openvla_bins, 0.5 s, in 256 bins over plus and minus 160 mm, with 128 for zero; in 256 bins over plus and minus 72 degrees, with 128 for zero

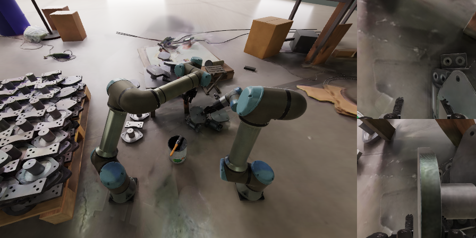R 197 -41 1169, -71 45 54, 63 4 78, 29. L 72 -127 1121, -13 77 62, 76 -33 56, 41. Camera 954, 0 -71 -71

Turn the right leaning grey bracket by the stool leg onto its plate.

116 132 117 136 135 121 82 152 129 137 124 124 132 121
